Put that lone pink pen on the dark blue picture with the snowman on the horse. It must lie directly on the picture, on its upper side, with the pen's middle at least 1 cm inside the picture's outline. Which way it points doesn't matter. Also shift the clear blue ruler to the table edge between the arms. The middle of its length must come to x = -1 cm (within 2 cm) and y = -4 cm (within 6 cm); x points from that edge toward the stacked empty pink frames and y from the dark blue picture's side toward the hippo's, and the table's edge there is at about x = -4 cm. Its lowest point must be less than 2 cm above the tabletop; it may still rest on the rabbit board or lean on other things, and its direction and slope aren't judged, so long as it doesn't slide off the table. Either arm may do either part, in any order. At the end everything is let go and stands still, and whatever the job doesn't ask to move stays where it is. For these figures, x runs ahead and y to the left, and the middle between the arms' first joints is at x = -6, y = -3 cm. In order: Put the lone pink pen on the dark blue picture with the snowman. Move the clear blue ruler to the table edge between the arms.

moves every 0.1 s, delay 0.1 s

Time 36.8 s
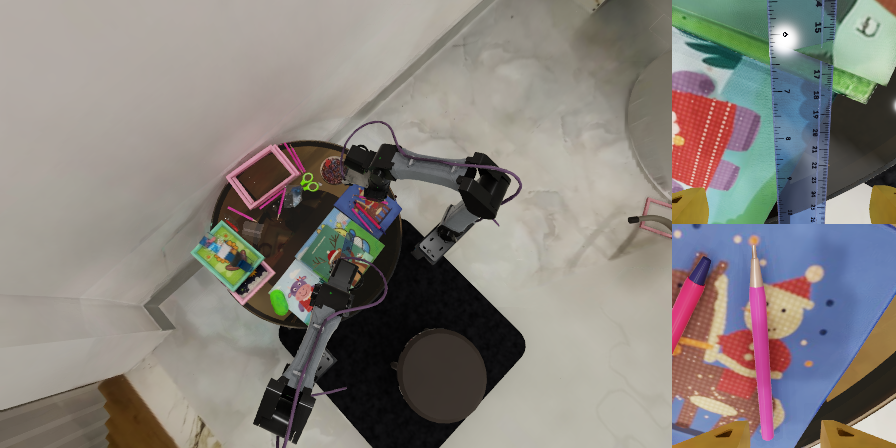C577 R532780337499600500527501596022 L498779254498600503597502474057

R530461510499498497500 L502502494496499499500
R525468507499497498500 L502502494496499500500
R516475503500497499500 L502502493496499500500
R510479501 L502502493496499500500
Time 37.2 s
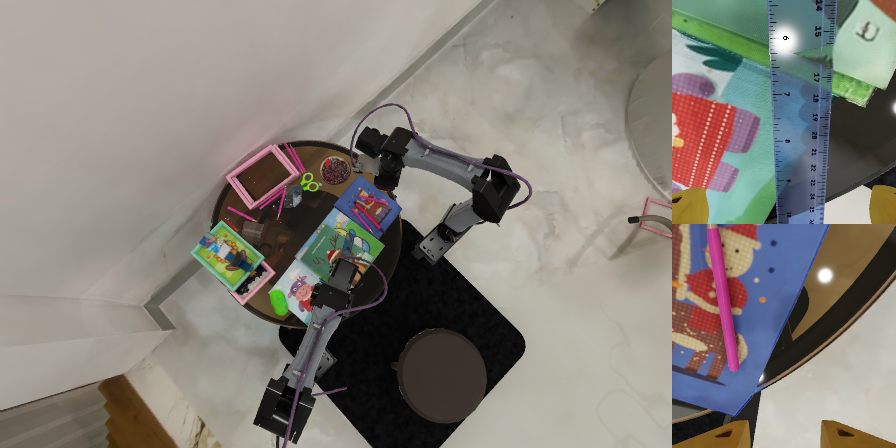C577 R539772341502600498527502596022 L498779255498600503597502475057

R506481500 L502502493496499500500
R504482501502499502500 L501502493496499500500
R503482502502499503500 L501502494496500500500
R503482502502500503500 L501502493496500500500
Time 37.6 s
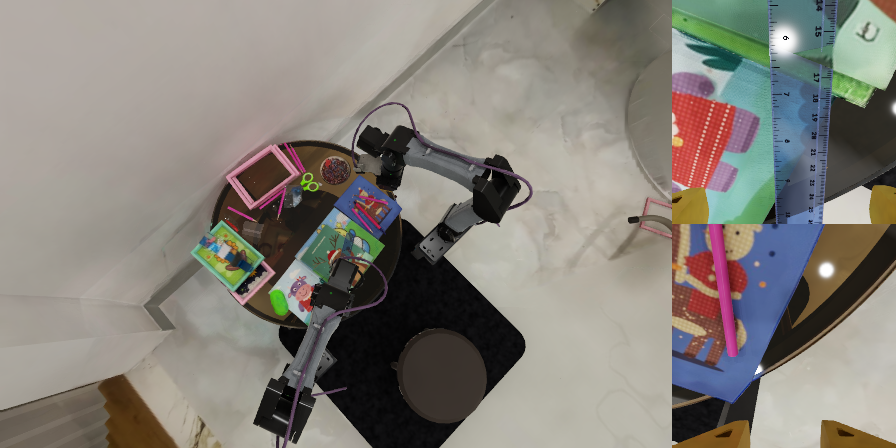C577 R540771341503600497525502597022 L499779255498600503597502475057

R503482502502500503500 L501502493496500500500
R503482502502500503500 L501502493496500500500
R502482502502500503500 L501502493496500500500
R502482502502500503500 L501502493496500500500
R502482502503500503500 L501502493496500500500
R502482502503500503500 L501501494497500500500
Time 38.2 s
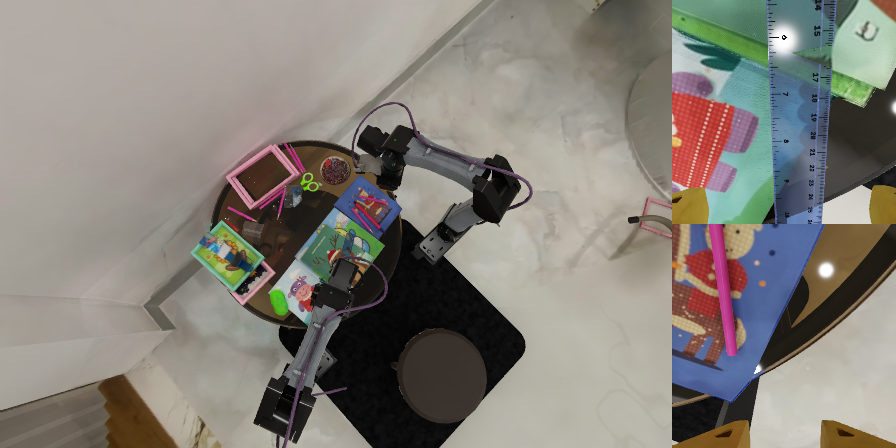C577 R540771341503600497525502597022 L499779255499600503597502475057

R502482502502501503500 L500501495
R502482502502501503500 L499500495
R502482502502501503500 L499500495
R502482502502500503500 L499500495
R502482502502500503500 L498500495
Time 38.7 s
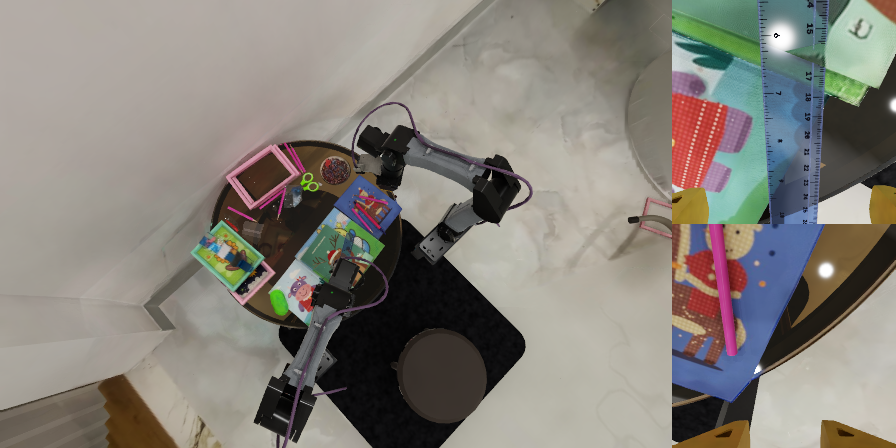C577 R540771341503600497525502597022 L499779254499600502597501475057

R502485501502500502500 L498500496
R503488500 L498500496
R503489500 L498500496
R502489500 L498500496
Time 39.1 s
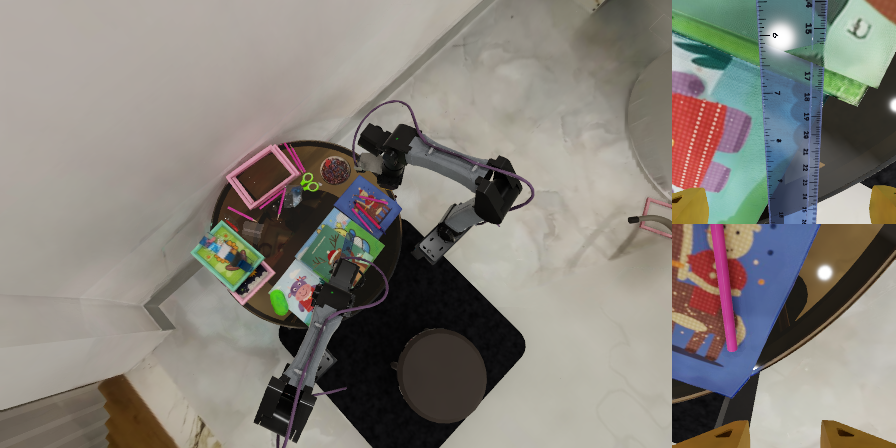C577 R540769341503600497525502597022 L499779254499600502597501475057

R502489501 L498500496
R501489501 L498500496
R501489501 L498500497
R501489501 L499500498
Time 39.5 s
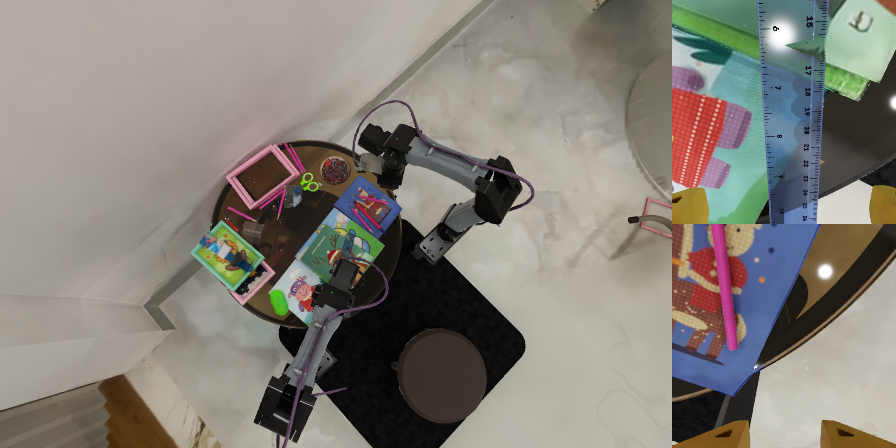C577 R540769341503600497525502597022 L499779254499600501597501475057

R501490501
R501490501
R501491501
R502492501
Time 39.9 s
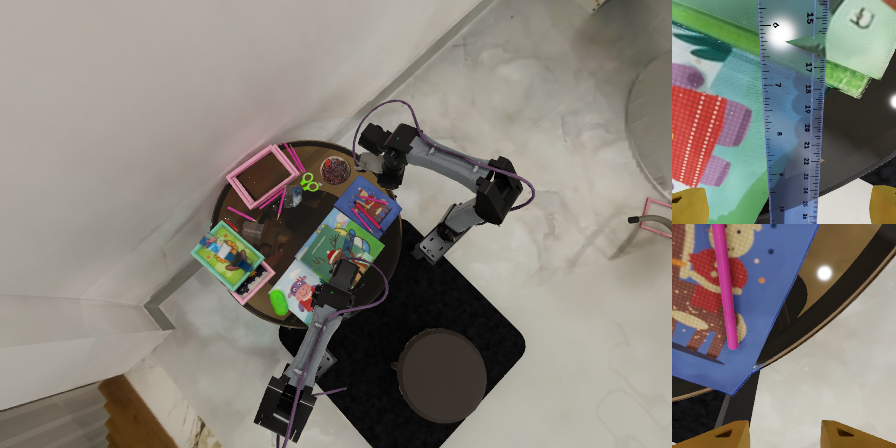C577 R540769341502600497525502597022 L499779253499600500597501475057

R502493501
R501493501
R501493501
R501493501
R501493501
R501493501
R501494501
R501496501
R501499501
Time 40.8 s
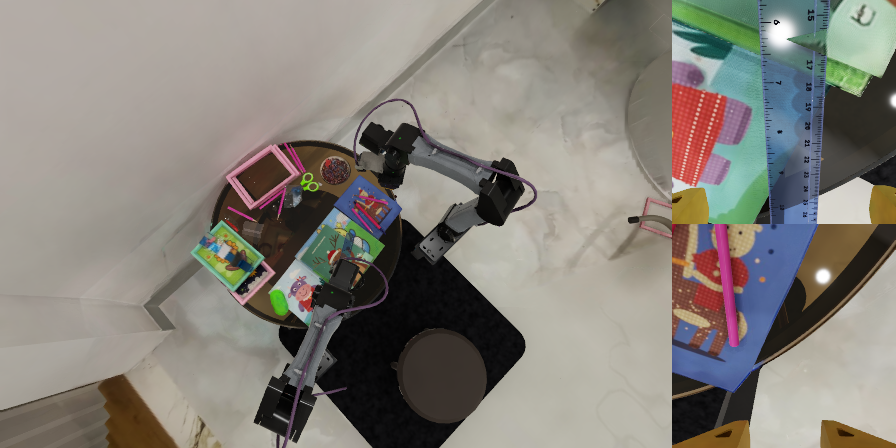C577 R540767341501600498525501597022 L499779253499600500597501475057

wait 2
L500507500
L501514500
L502525499
L503532501
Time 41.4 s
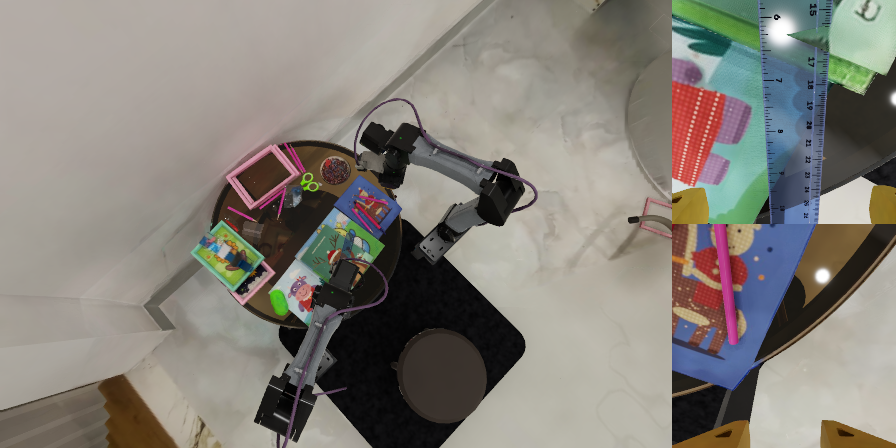C577 R540767341501600499525501597022 L499781252498600499597502475057

L504528504
L506521508504501498500
L506515510505501497500
L506513509504501498500
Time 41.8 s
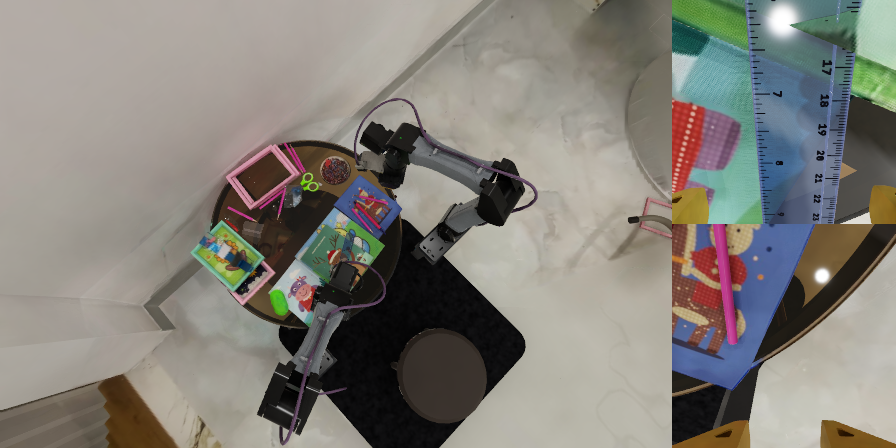C577 R540767341501600499525501597022 L498789251497600496597502476057

L504510506503501498500
L504507505503501498500
L503505504503501499500
L503504504503501499500
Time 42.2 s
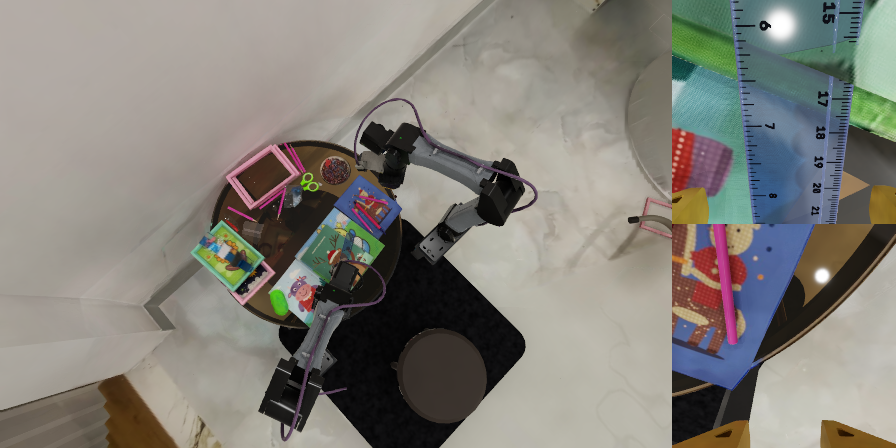C577 R540767341501600499525501597022 L499791252498600497597501476057

L502504504503501499500
L502504503
L502503503
L502503503
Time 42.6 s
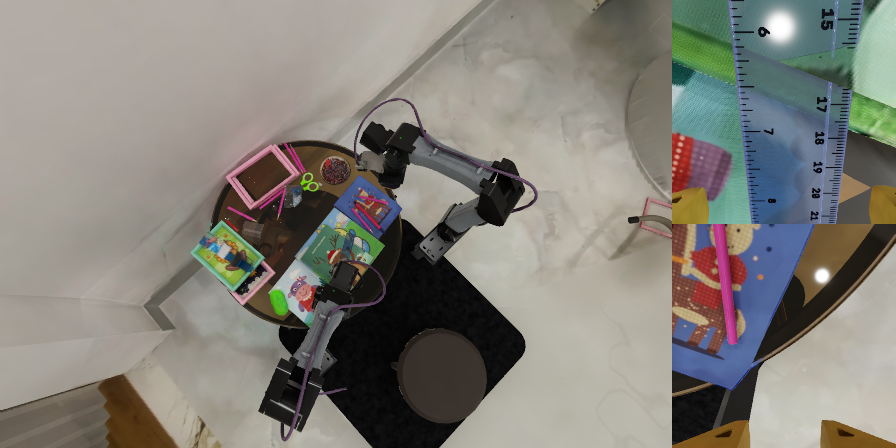C577 R540767341501600499525501597022 L499791252498600498597501476057

L502503503
L502503503
L502503503
L502503503
L502502503
L501501502
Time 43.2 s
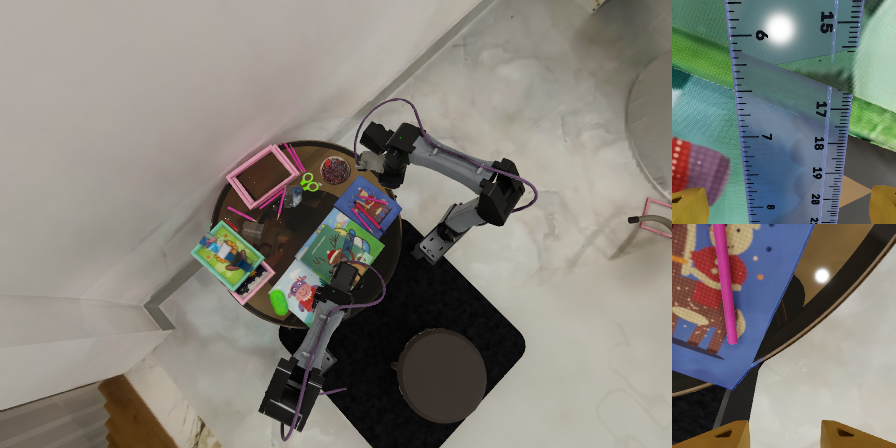C577 R540767341501600499525501597022 L499791252499600499597501475057

hold
hold
hold
L500499501500501500460
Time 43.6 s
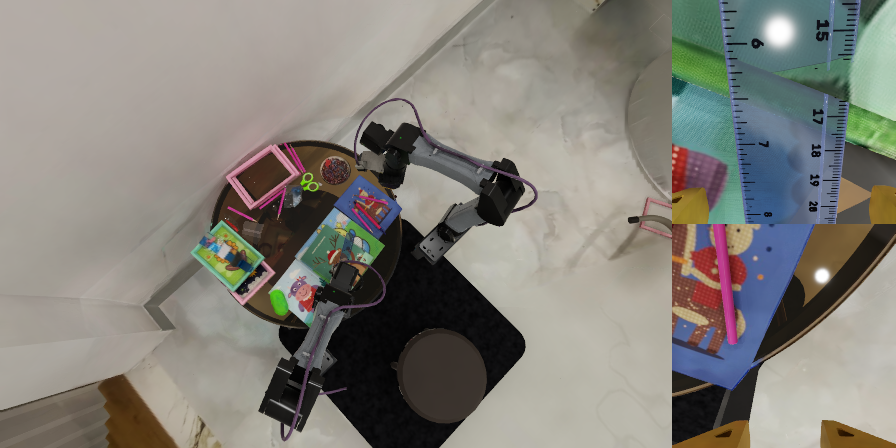C577 R540767341501600499525501597022 L499792253499600499597501475057

L500499501500501500460
L500499501500501500462
L500499501500501500474
L500499501500501500474
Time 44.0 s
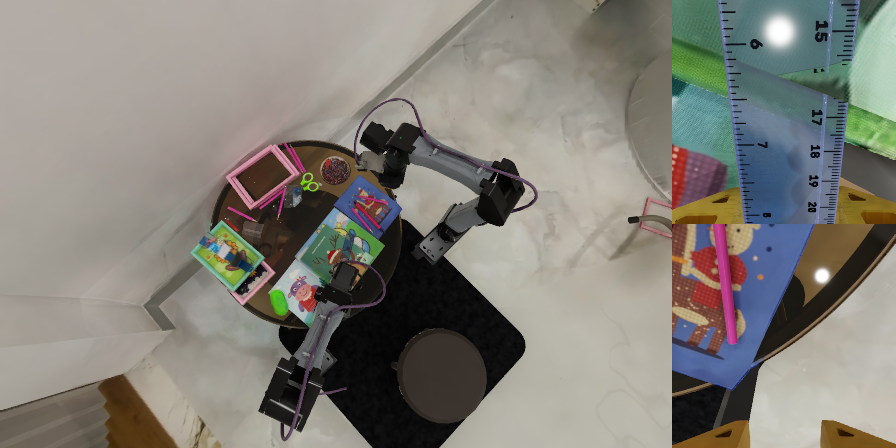C577 R540767341501600499525501597022 L499792253499600499597501475027

L500499501500501500474
L500494501
L500488501
L500477501
L500466501
L501464502
L500467500
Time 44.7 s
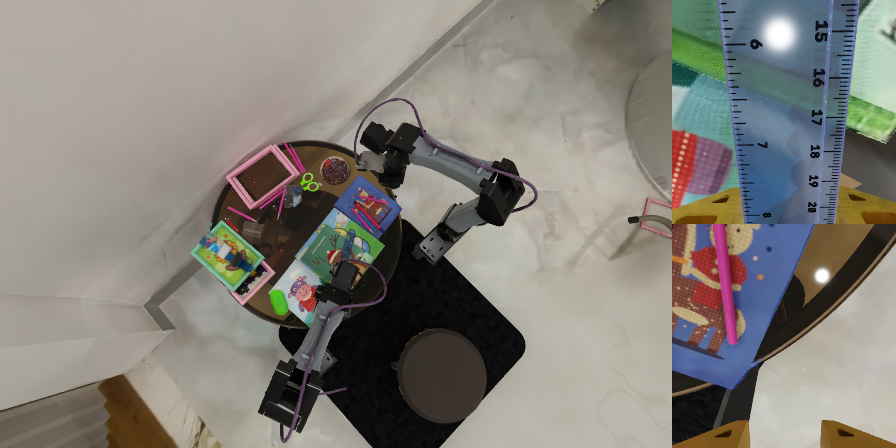C577 R540767341501600499525501597022 L500788253499600499597501475027

L498478497
L498485495
L499488497
L500488499
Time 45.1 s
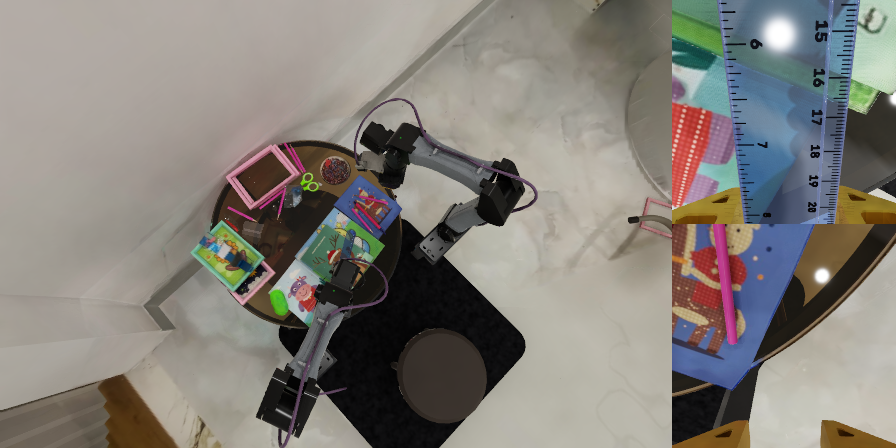C577 R540767341501600499525501597022 L500784253498600498597501475027

L500488501
L501488502
L501488502
L501488502
L501488502
L501488502
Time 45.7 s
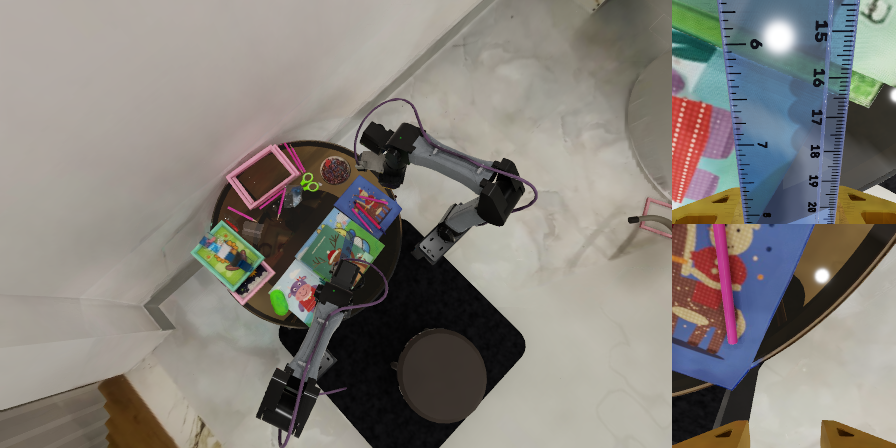C577 R540767341501600499525501597022 L499783252498600498597501475027

L501490502
L500494501
hold
hold
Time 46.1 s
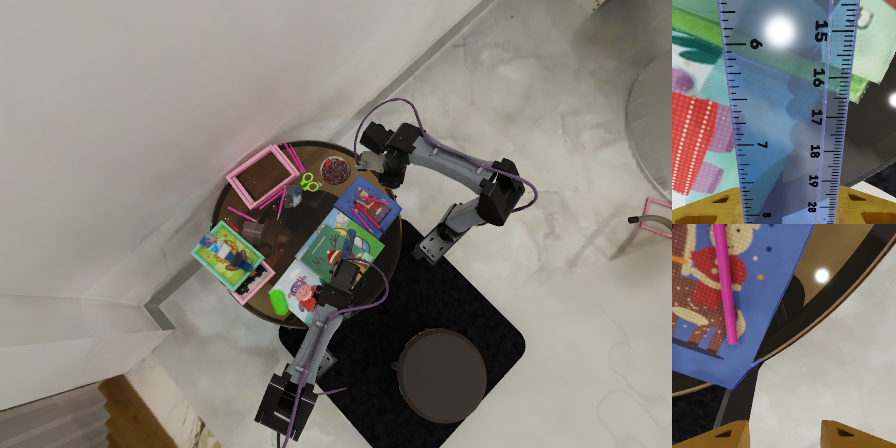C577 R540767341501600499525501597022 L500781253499600500597501475027

hold
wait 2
L507500501500503500490
L514500500500506500490
L525501499500513500490
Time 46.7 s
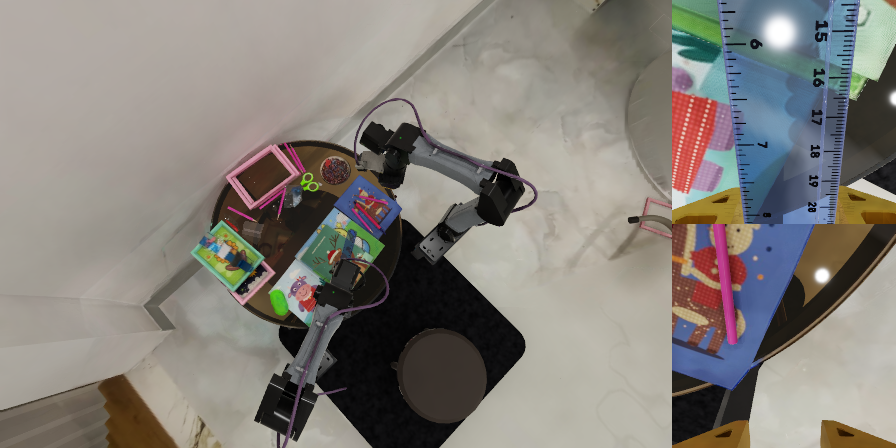C577 R540767341501600499525501597022 L500780253499600500596501473027

L531503499499519501490
L537508498498525501490
L540512499498529502490
L531525499498523502490
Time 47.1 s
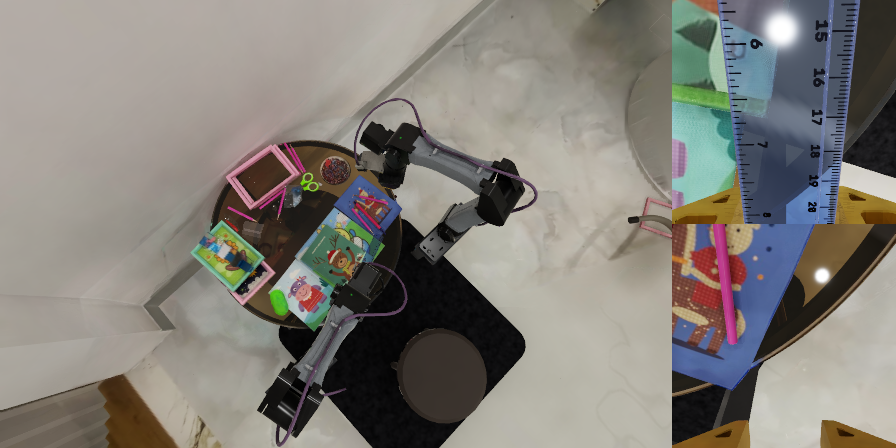C577 R540767341501600499525501597022 L510779253500600501590501456027

L522536502499515501490
L511537504500507500490
L505536503501503500490
L502530500
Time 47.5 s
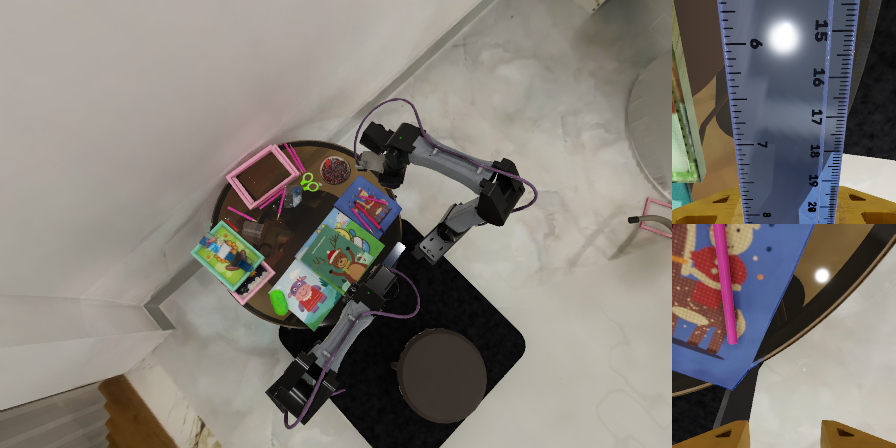C577 R540767341501600499525501597022 L518785252499600500580501439027

L501527500
L500522500500500500514
L499518499499500501512
L498516498499500501511
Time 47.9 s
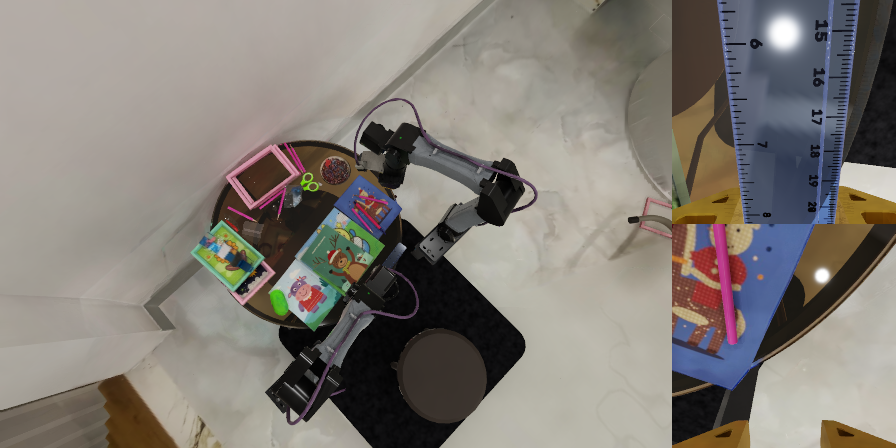C577 R540767341501600499525501597022 L519789253500600501579501439033

L498515497
L497515497
L497515496498500502500
L497509496498500502500
